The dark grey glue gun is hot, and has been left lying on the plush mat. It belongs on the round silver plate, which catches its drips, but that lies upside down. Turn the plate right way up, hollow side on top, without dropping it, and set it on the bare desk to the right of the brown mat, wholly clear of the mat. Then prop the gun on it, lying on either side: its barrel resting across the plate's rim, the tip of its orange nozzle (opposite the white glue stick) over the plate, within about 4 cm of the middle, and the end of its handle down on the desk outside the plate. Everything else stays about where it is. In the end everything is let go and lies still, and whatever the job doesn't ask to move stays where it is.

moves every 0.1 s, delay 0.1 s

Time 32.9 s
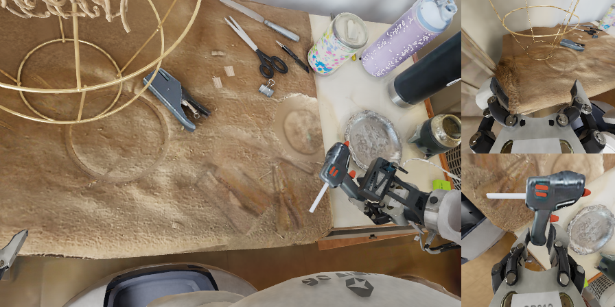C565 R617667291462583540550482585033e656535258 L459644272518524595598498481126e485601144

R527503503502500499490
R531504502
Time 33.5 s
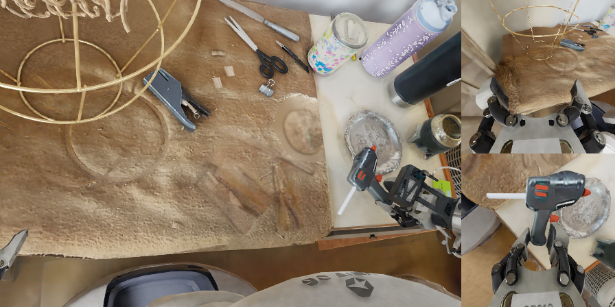C565 R633669291462582542550479584033e659537257 L459644272518524595598498481126e485601144

R512510501
R510508501
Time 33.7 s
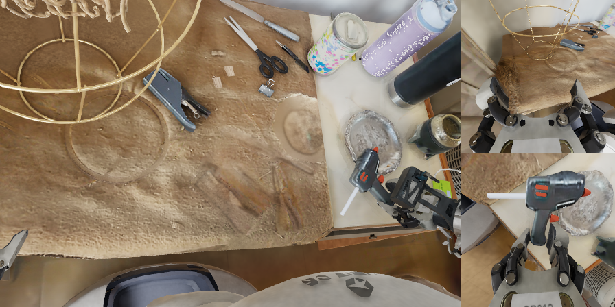C565 R635672291463582543550479584033e660538257 L459644272518524595598498481126e485601144

R508506501
R507506501
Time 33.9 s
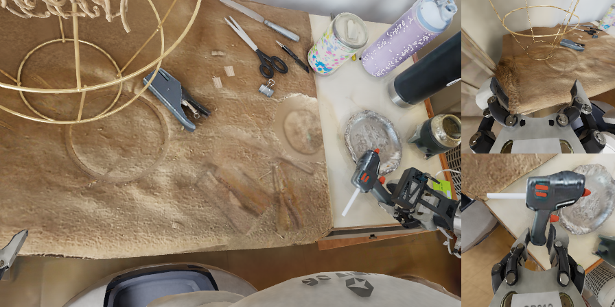C565 R637673292463582543550479584033e661540257 L459644272518524595598498481126e485601144

R506505501
R506505501
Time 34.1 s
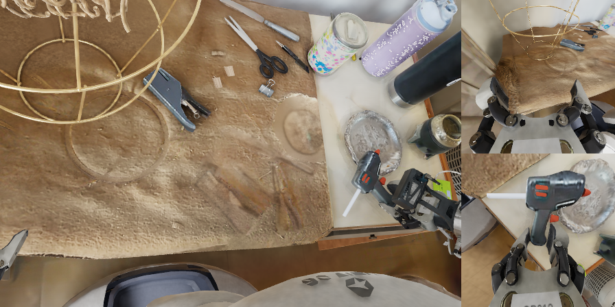C565 R638674292463583542550479584033e661541258 L459644272518524595598498481126e485601144

R506505502
R504503501
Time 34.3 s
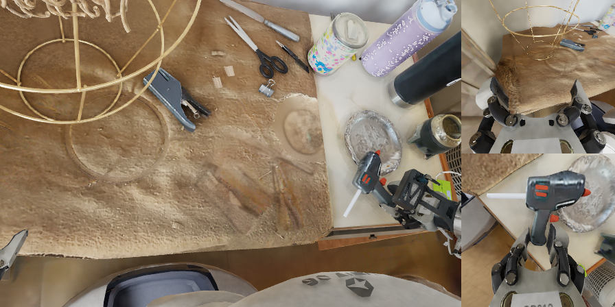C565 R639675292463583542550479584033e662542258 L459644272518524595598498481126e485601144

hold
hold
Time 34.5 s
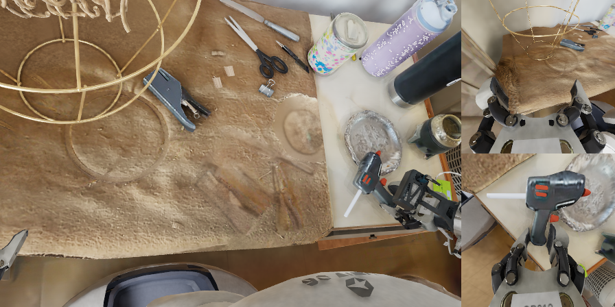C565 R640676292463583542550479584033e662543258 L459644272518524595598498481126e485601144

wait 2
R501504503500499500490
R502509505
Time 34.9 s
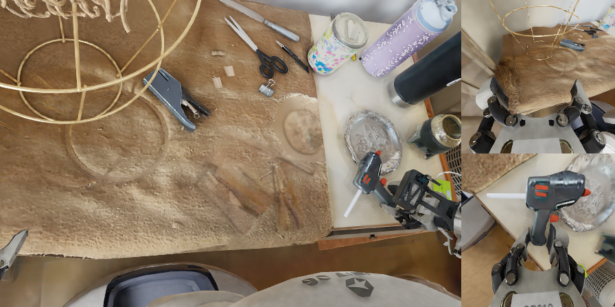C565 R640676292462582542550479584033e663543258 L459644272518524595598498481126e485601144

R501508503
R501505500
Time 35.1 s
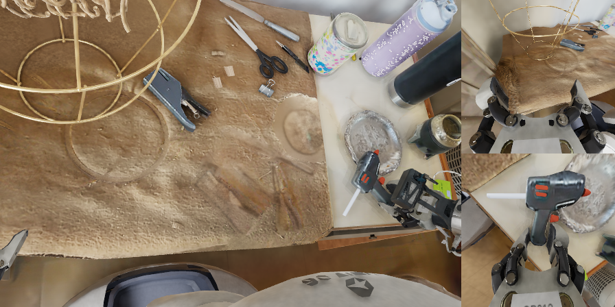C565 R640678293462582542549479585033e663545258 L459644272518524595598498481126e485601144

R500502500501499500518
R500501501501499500518
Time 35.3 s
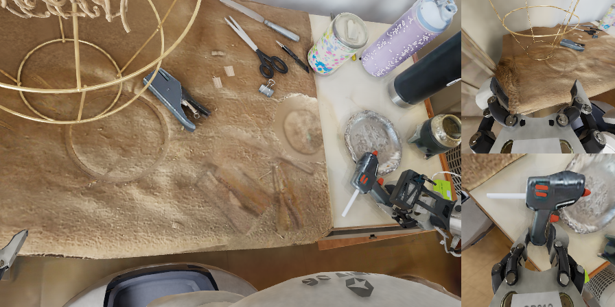C565 R640679293462582542549479585034e664546259 L459644272518524595598498481126e485601144

R500500501500500500515
hold
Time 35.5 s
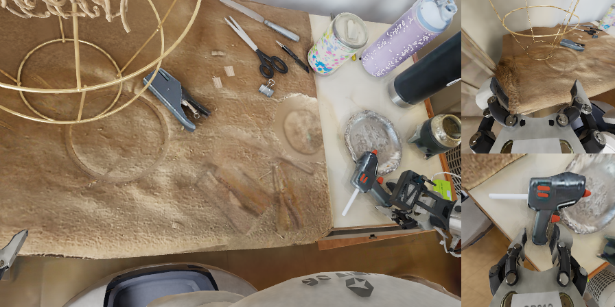C565 R640679293462582542549479585049e664546259 L459644272518524595598498481126e485601144

hold
hold
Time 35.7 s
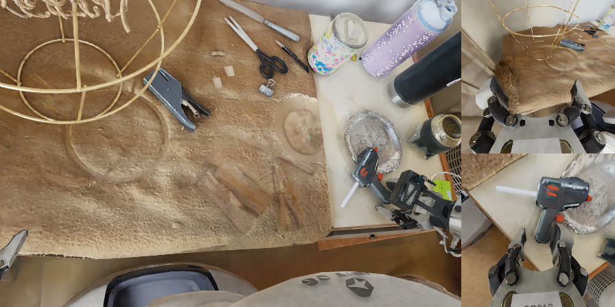C565 R640679293462582542549479585049e664546259 L459644272518524595598498481126e485601144

hold
R505491496
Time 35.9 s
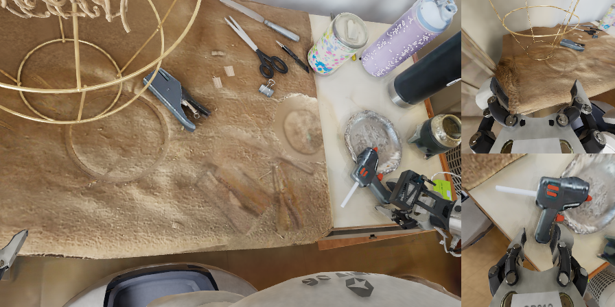C565 R640679293462582542549479585049e664545258 L459644272518524595598498481126e485601144

R509482492
R511474489
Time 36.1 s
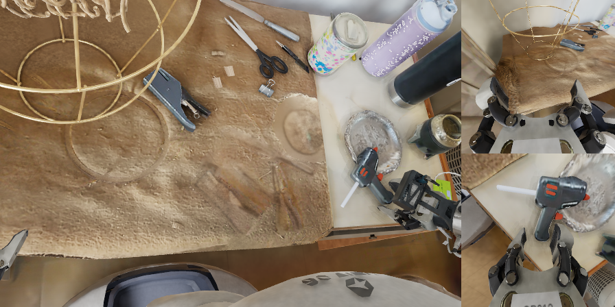C565 R641676292462582542549479585049e663543258 L459644272518524595598498481126e485601144

R511469489
R511461489
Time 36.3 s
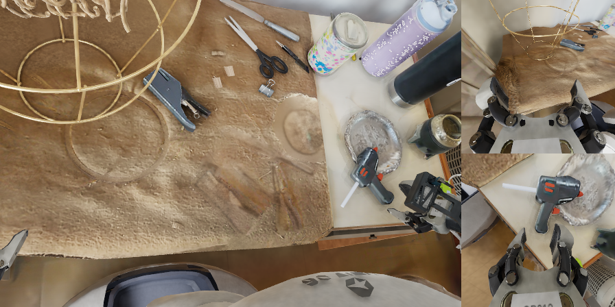C565 R643671290462582542549479585049e660538257 L459644272518524595598498481126e485601144

R511454489
R507471493
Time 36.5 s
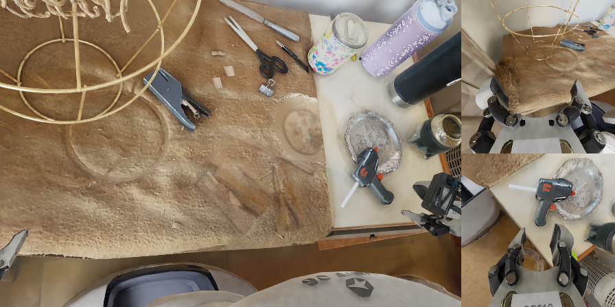C565 R645662287461582542549479585049e656532254 L459644272518524595598498481126e485601144

R503491498
R499500498
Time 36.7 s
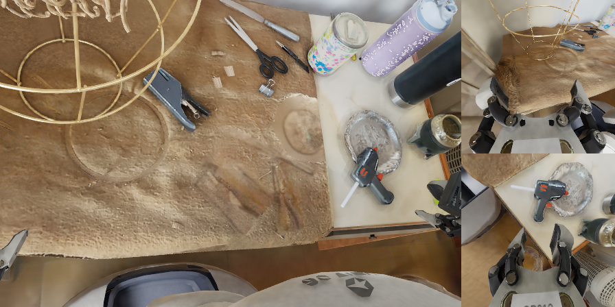C565 R647658287462582542549479585049e653527252 L459644272518524595598498481126e485601144

hold
hold
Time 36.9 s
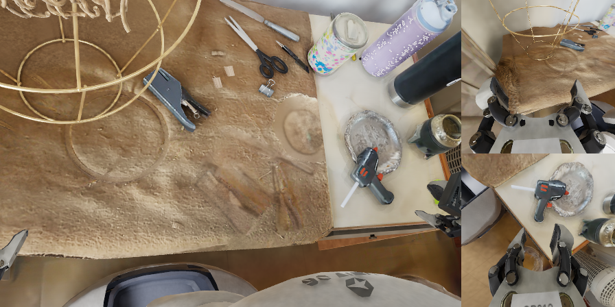C565 R647658287462582542549479585049e653527252 L459644272518524595598498481126e485601144

hold
hold
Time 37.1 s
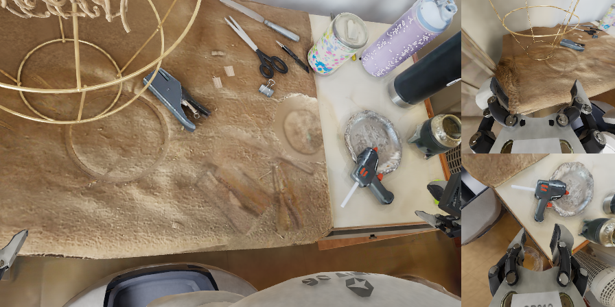C565 R647658286462582542549479585049e653527252 L459644272518524595598498481126e485601144

hold
hold
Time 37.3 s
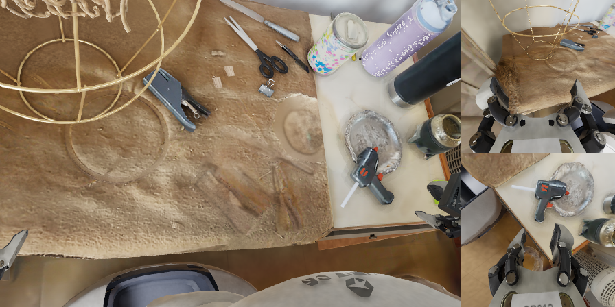C565 R647658286462582542549479585049e653527252 L459644272518524595598498481126e485601144

hold
hold
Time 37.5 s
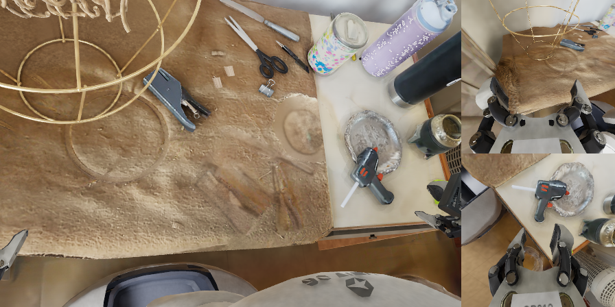C565 R647658286462582542549479585049e653527252 L459644272518524595598498481126e485601144

hold
hold
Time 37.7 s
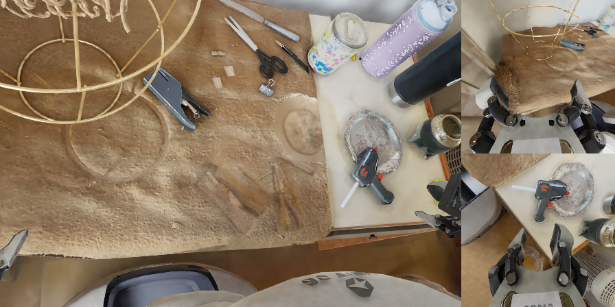C565 R647658286462582542549479585049e653527252 L459644272518524595598498481126e485601144

hold
hold
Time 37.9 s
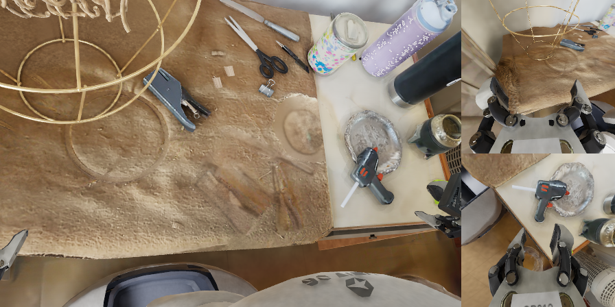C565 R647658286462582542549479585049e653527252 L459644272518524595598498481126e485601144

done
